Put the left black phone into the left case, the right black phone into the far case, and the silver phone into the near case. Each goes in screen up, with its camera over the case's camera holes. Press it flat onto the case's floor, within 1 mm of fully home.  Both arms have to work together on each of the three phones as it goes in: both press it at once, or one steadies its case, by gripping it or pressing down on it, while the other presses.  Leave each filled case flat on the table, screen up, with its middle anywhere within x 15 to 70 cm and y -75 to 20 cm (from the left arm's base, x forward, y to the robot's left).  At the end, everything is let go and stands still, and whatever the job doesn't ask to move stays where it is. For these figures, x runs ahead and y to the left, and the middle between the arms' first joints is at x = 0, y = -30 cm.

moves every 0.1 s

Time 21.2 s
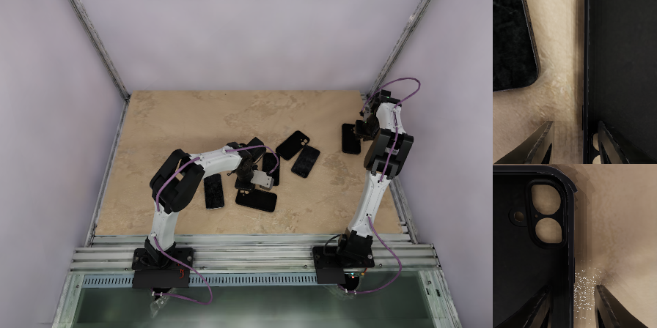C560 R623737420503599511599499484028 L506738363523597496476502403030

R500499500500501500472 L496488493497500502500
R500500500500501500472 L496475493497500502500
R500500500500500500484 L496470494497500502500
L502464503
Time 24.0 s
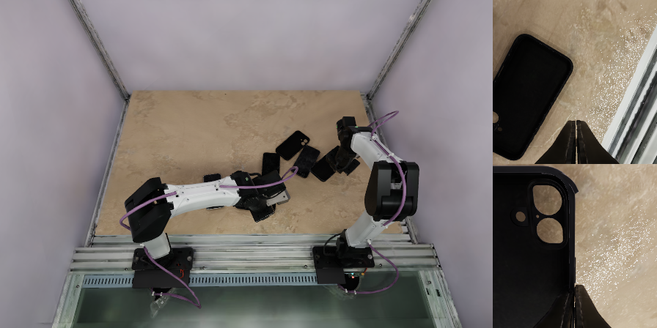C560 R585724373510599504564497423001 L516718334529595510539497408000

R476502462502521498499 L512489512506498494500
R476502461501522498499 L509494508503499496500
R477503459501522497499 L506495504
R478504460501522497499 L504497502
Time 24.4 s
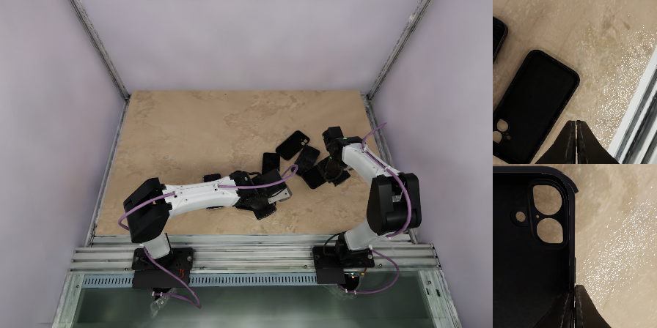C560 R576724363511599505550499413001 L518717336533593514541500409000

R478507458500522497499 L503497501
R481509458500522497499 L502498501
R483511459499521497499
R490509466499518497499 L499502500
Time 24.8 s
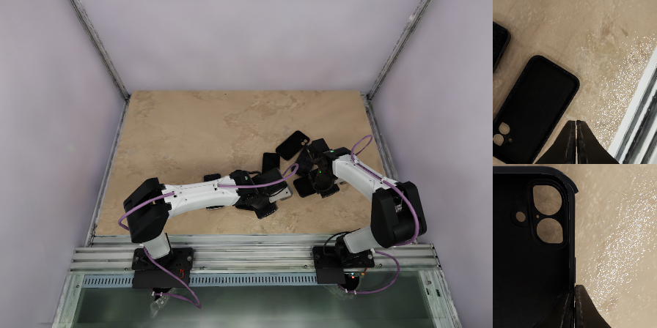C560 R567726353511599504535500406001 L519716336534593515541500409000

R498513476499513497499 L498502499
R505516484499509497499 L498502499
R507516489499505497499 L498502499
R506516493500502497499 L498502499
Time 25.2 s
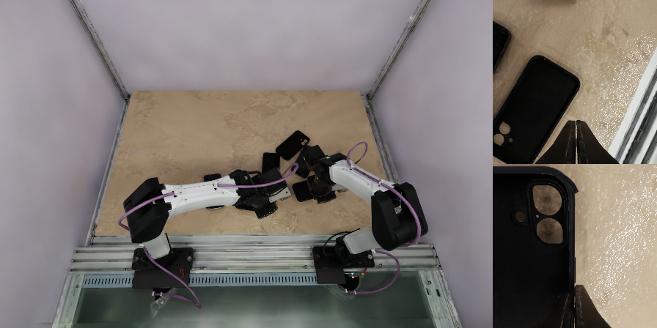C560 R566730350511599502527499404001 L519716336534593515541500409000

R505515495 L499502499
R506517494499500497499 L499502498
R506514493498500497499 L499502498
R506514493498500497499 L499502498
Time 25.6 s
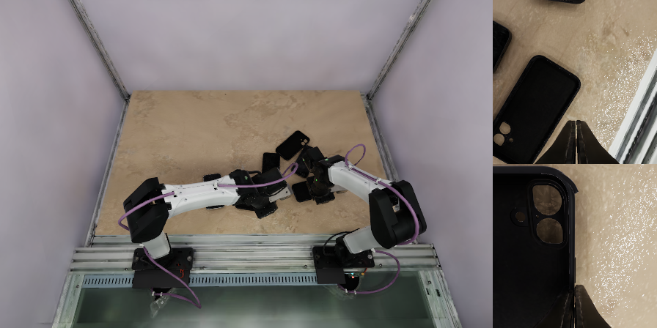C560 R566732350511599503526500403001 L519716336534593515541499409000

R506514493499500497499 L499502498
R506514492498500497499 L499502499
R507514491498500496499 L499502499
R506513492498499497499 L499502499
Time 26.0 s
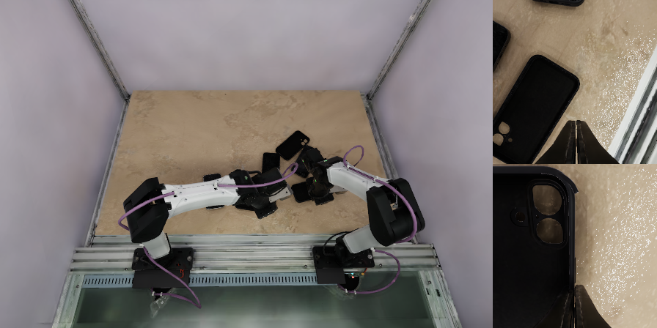C560 R566735350511599503526500403001 L519716336534593514541499409000

R506511492498499497499 L499502499
R506509491498499497499
R506507491498499497499
R507506491498499496499
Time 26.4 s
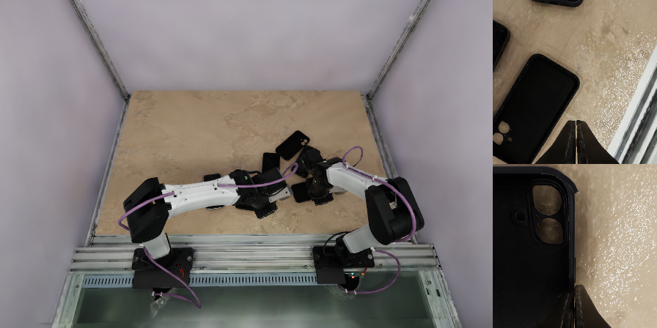C560 R566736351511599503525501403001 L519716336534593514541499409000

R507506490498499496499
R507506490498499496499
R506505491498499497499
R504502495
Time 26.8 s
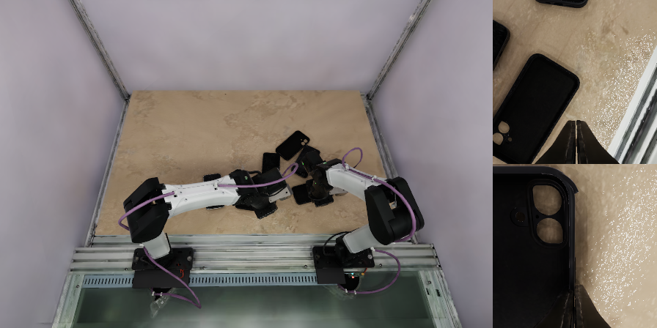C560 R566737349512599503526499403001 L519716336534593514541499409000

R504502495
R504502496
R504501496
R503501496
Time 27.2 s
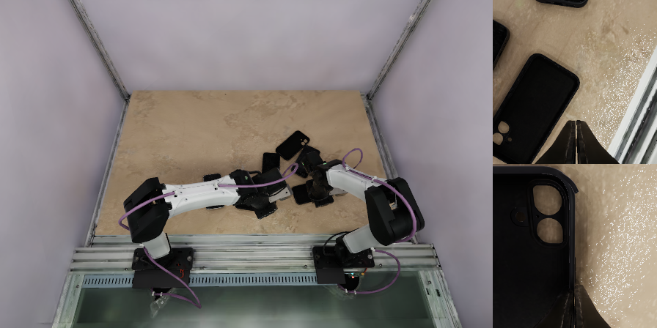C560 R566737349512599503526500403001 L519716336533593514541499409000

R503501496
R503501496
R503501496
R503501496
R503501496
R503501496
R503501496
R503501496498500498530
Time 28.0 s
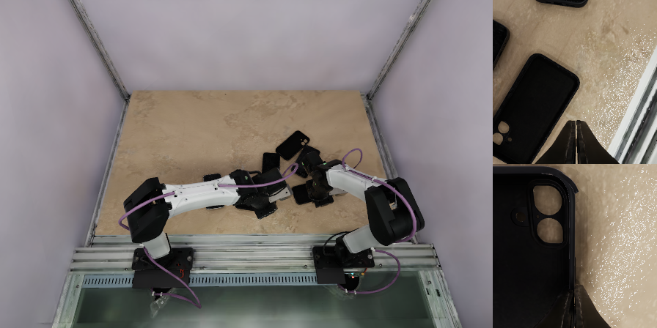C560 R567737349513599503526500403003 L519716336533593514541499409000

R503501496498500498530
R501500497498500499524
R498501508503501502500
R497501509503501502500
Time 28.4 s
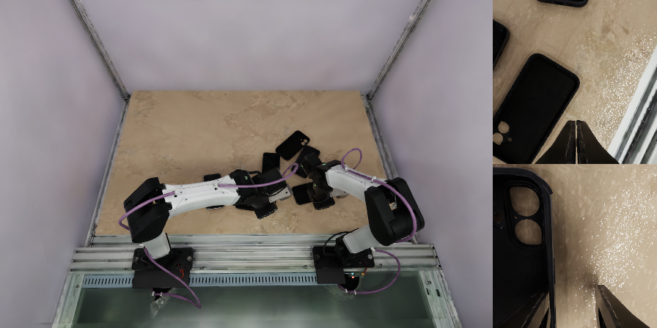C560 R568737346516599499527495404029 L519716336533593514541499409000

R497501509503501502500
R497501509503501502500
R497487509503501502500 L494501503499495501500
R497474509503501502500 L487502506498491502500
R497468509503501502500 L478503510496484503500
R494465512505501504500 L468504515495477504500
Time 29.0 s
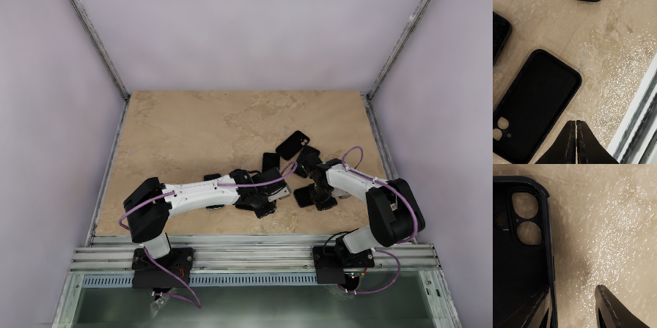C560 R570735344520598495527490404029 L518716336533594514544498410000

R489465522507497507500 L461504517494472504500
R488466528507494508500 L458502517495470504500
R487472538507486510500 L458497517496470503500
R487479545507480511500 L459495517497469502500
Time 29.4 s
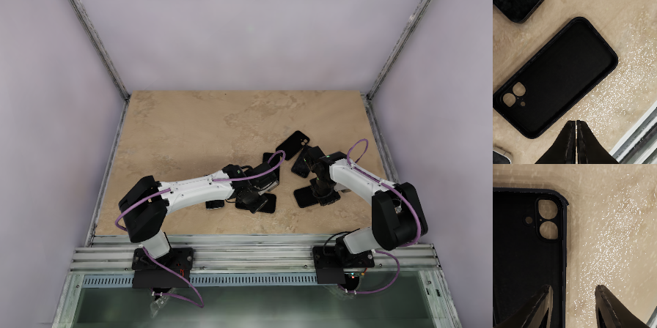C560 R570727347520598497534490406029 L507719341524596515567495426000

R487485549506475512500 L459496517498469503500
R485489552506471513500 L458499516498469503500
R483488556508470514500 L458500515498469503500
R481487559510469515500 L457500516499469503500
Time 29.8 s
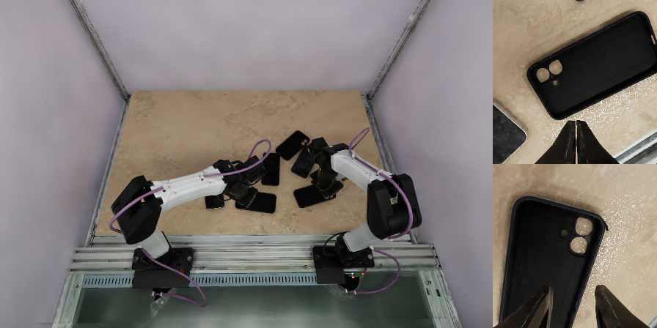C560 R572727354518598496555486418029 L497720346517597517584494447000

R480486561511468515500 L457498516500468503540
R480486563511468515500 L457498516501469503540
R480486564512468515500 L457499515501469503540
R481486564513468515500 L456499515501469503540
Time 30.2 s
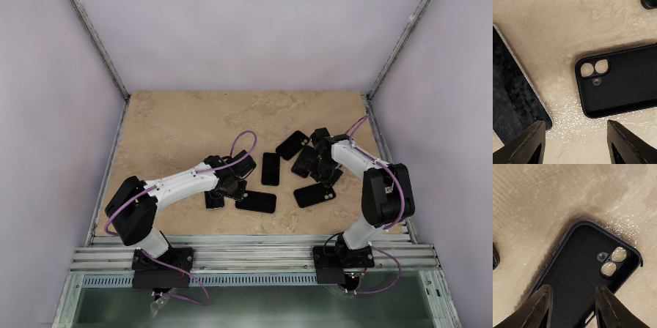C560 R571727364513599497577488437029 L487720351510598520596496472050

R481485564514468515500 L457499515502468503540
R482484564515468514500 L457499515503468503530
R482483565515468514500 L457499514503469503509
R483483565516468514500 L456500514504469503500
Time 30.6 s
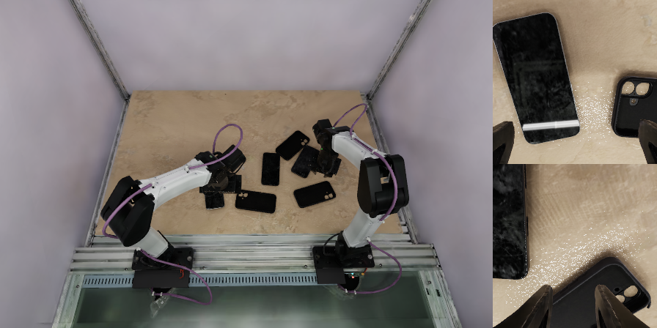C560 R571727373508600500592493461029 L477721355503598522600498499088

R483482566516468513500 L466498510503477503500
R484482566517468513500 L476497505503485503500
R484481566517468513500 L486496501503492502500
R484481565518468513500 L489496499502495502500
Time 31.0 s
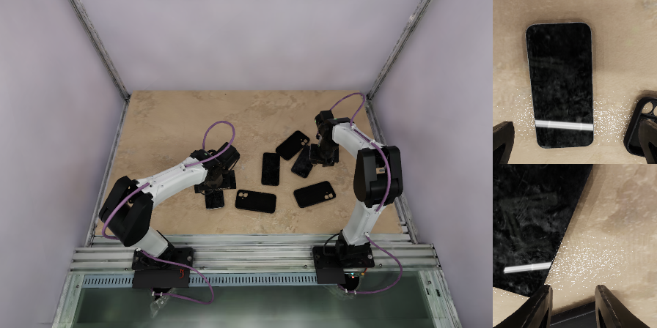C560 R571727384503600503599497488029 L472722357499597523599498512088

R485480565518468512500 L490496499502496502500
R484479564518468512500 L490496499502496502500
R484479565519468512500 L491497499502497502500
R485479564519468511500 L493498499501498502500
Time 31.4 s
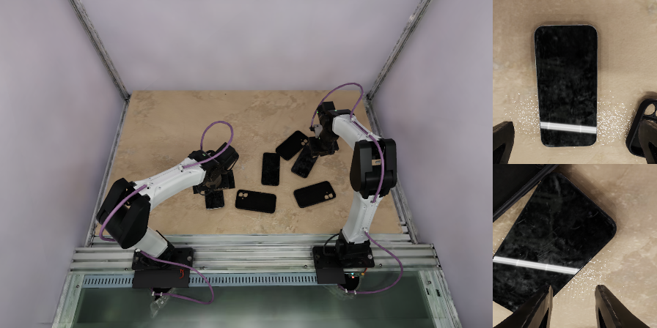C560 R570727395498600507599501517029 L471720357497597525599499515088

R486479561519468511500 L495500500
R487478561519468511500 L497501500
R486477558519470511500
R487476554518473510500
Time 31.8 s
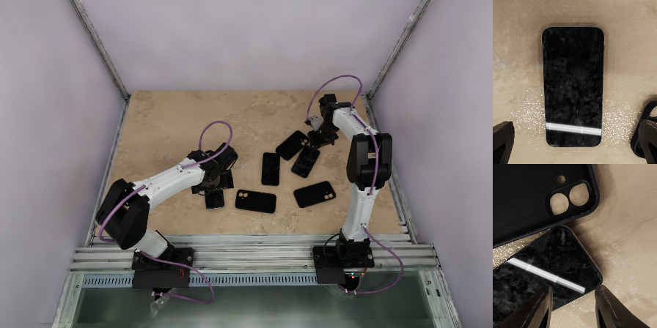C560 R570727404493599511592502540029 L470720357496597525599500516088

R486476549517477510500
R486477541516483510500
R487477538515486510500
R488477536515488510500
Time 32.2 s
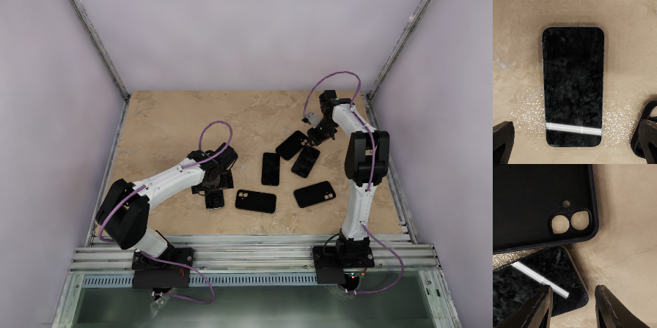C560 R570727409490599512582501557029 L470720357496597525599500516088

R488476538515489511500
R488477539515489511500
R488477538515489511500
R488477538515489510500
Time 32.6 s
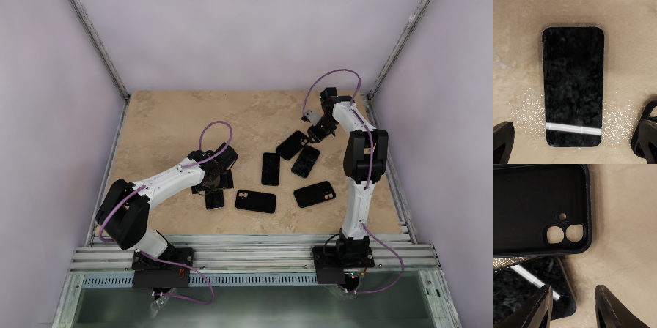C560 R570727413488598513577501564029 L470720357496597525599500516088

R488476535515491510500
R488476532514494510500
R488476530514496511500
R488476529513498511500
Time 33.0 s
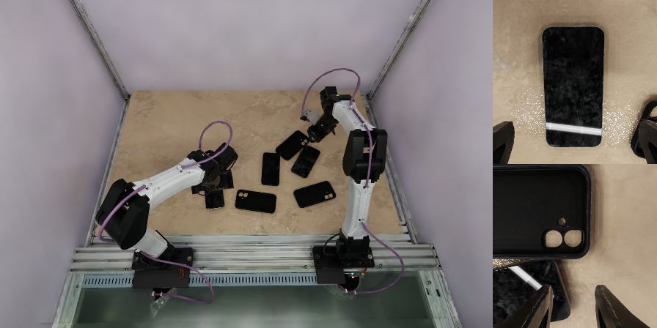C560 R570727414488598513573500568029 L470720357496597525599500516088

R488476529513498511500
R489476530513499511500
R489478527512499510500
R490484521510499508500
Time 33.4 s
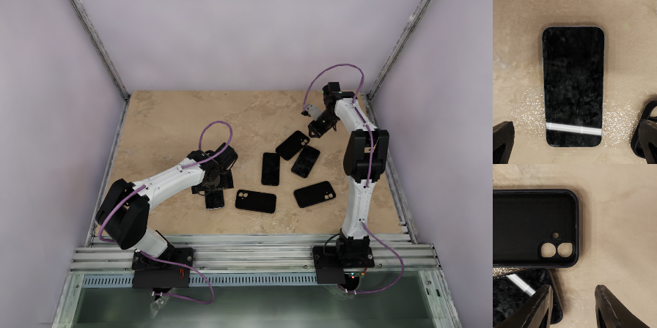C560 R569723419483597519573499568029 L470720357496597525599500516088

R491492513506499506500
R492496506504499504500
R495497503502499502500
R497499501
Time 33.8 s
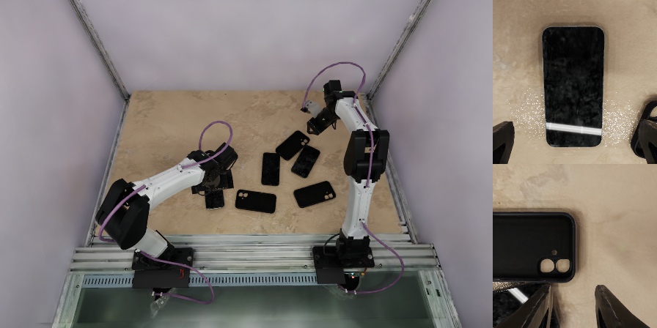C560 R567722421478595524573500569029 L470720357496597525599500516088

hold
R500500498
R501500498
R501500498
R501500498
R501500498
R502500498
R502500498
R501500498
R496510503495500495500 L498514507504500500500
R493519506491500491500 L497525512507501501500
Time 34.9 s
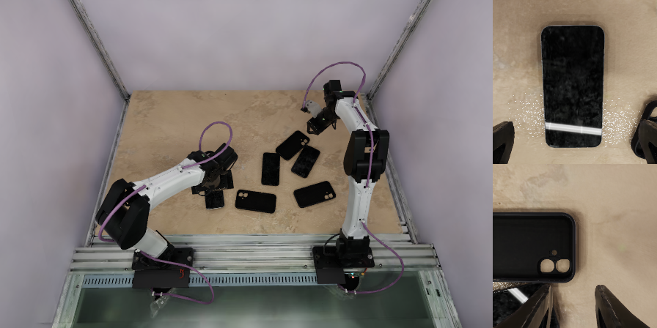C560 R567722422479595523573499569029 L469722356496597525599500516088

R491524510488500489500 L496531515510501501500
R490532504487501489500 L498526520511501501500
R493532496487502491500 L501518523512500499500
R499526492489503492500 L503512523511500499500
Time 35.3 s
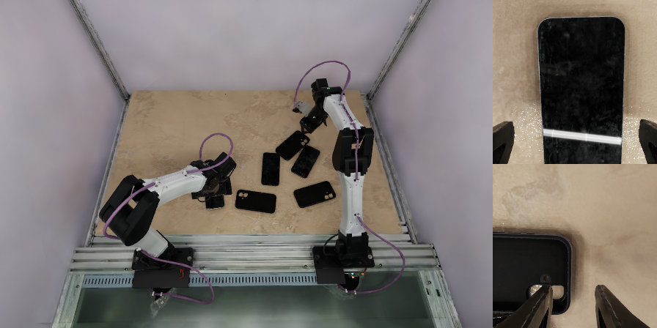C560 R563729426487598515570499571029 L467733357494596528599502515088

R501518496492503494500 L502510520510500499500
R501513498494503495500 L502506516508500499500
R500513498495503497500 L501505513507500499500
R499515496496502497500 L501504512506500500500
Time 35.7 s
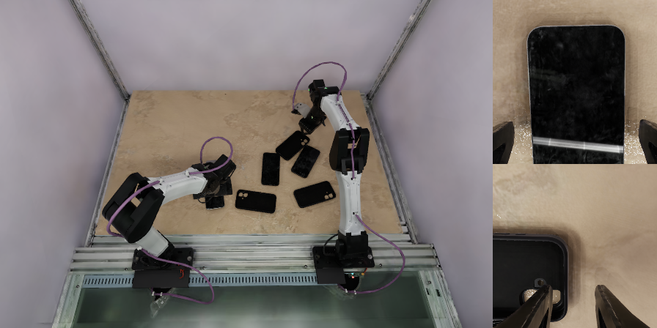C560 R564732426490599512571498570029 L468736359495595532599500514088

R499515496496502498500 L500505511505500500500
R498516497497502498500 L499506510505499501500
R498519495496502498500 L499506509505499500500
R498519495496502498500 L499503509505499500500
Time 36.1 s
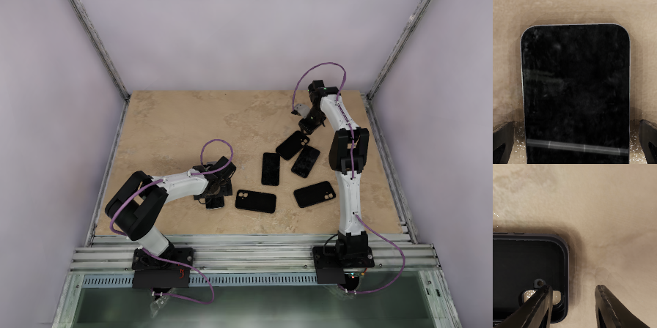C560 R564732426491599512571498570029 L468739360495594533599500514088

R499518495496502498500 L500500508504499500500
R499517496497502499500 L500498508504499500500
R499516496497502499500 L499498507503499501500
R499515496497502499500 L499498507503499501500
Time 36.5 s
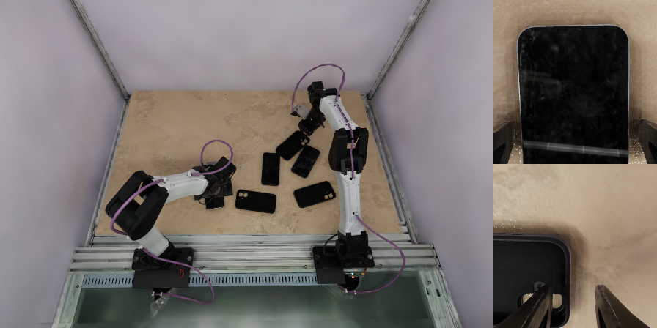C560 R564734426491599511571498570029 L468739360496594534599499514088

R499512497497502499500 L499498507503499501500
R499511497498502499500 L499498507503499501500
R499510497 L499498505
R499505498 L499498504
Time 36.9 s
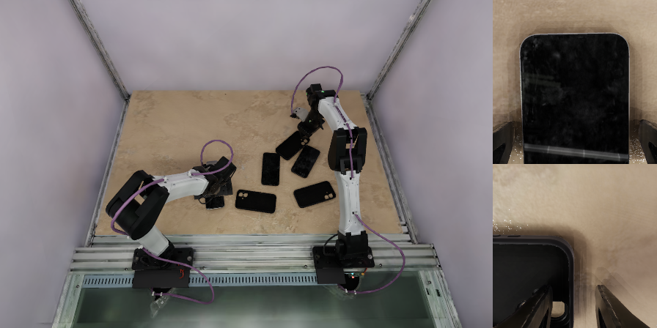C560 R564737425492599509572499569029 L468739361495593536599500515088

L500498503
L501499502
L501499501
L501499501
hold
L501499501
L501499500
L502499500
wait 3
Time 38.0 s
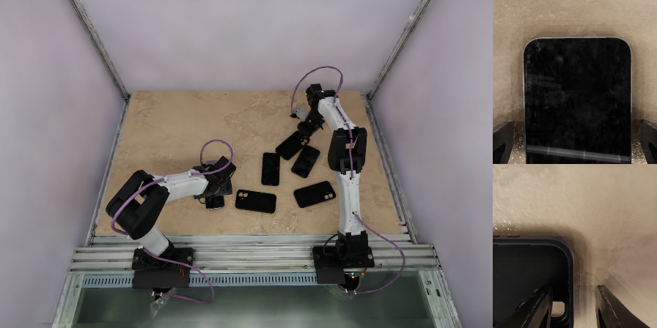C560 R564737425493599509573499569029 L467739362494593536599500515088

R500500500500499500470
R500500500500499500470
R502500503501500499482
R504499501
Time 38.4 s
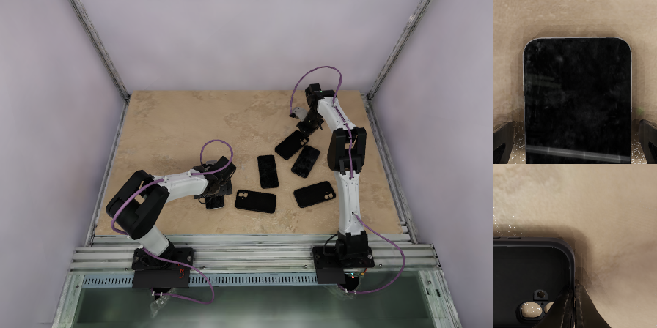C560 R563736425492599510572499569001 L467739362494593536599500515088

R504499499
R504499499
R504490499
R504480499
R504472500
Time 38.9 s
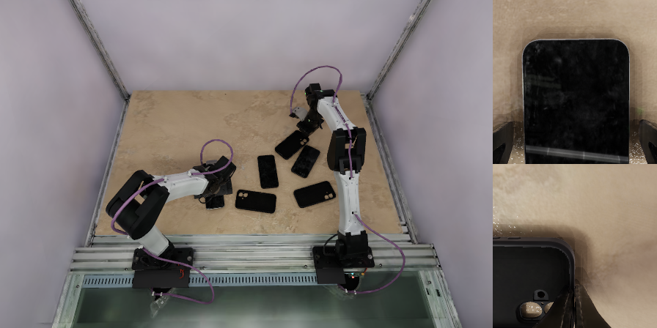C560 R563735426492599510572499569001 L468739362494593536599500515088

R503465501
R496462494500505500499
R489463487499509500500
R478471477497516500499
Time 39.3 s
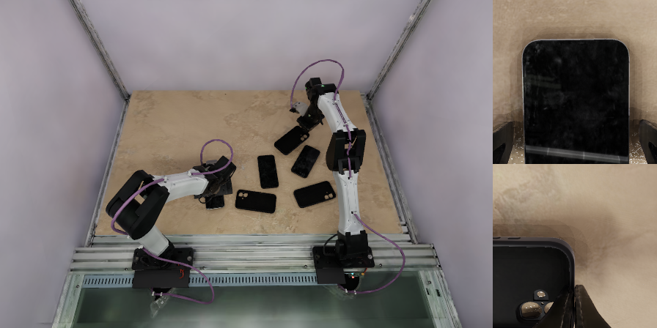C560 R561730426493599510575499566001 L468739362494593536599500515088

R468470474499522500499
R463472473501526500499
R462471479505529501499
R464473485508531501499
